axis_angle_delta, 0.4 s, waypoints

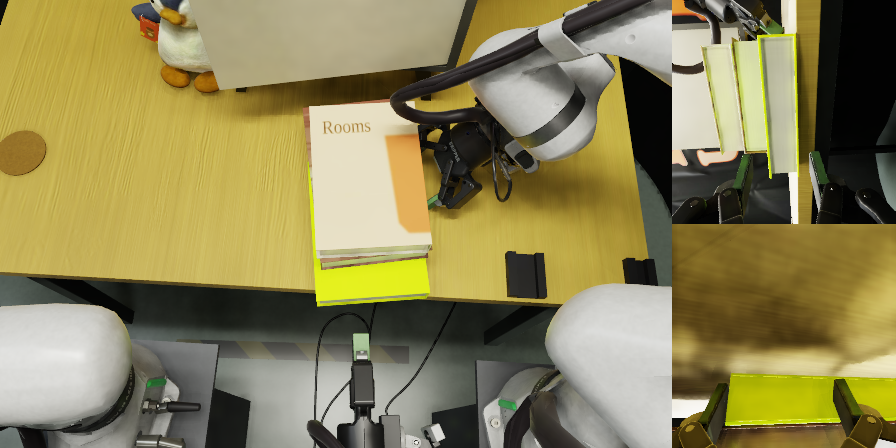R 364 -119 14, -23 61 -76, -93 -37 -1, 91. L 89 -40 21, 100 7 0, 0 0 -100, 55. Camera -38 -10 863, 35 2 -94, 6 -100 0

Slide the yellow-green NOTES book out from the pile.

right position: -2.7 0.1 -0.2; rotation: 0.13 0.64 -0.76 1.1
left position: 0.0 0.0 -0.1; rotation: 0.25 0.41 0.88 0.1; gripper: 5.5
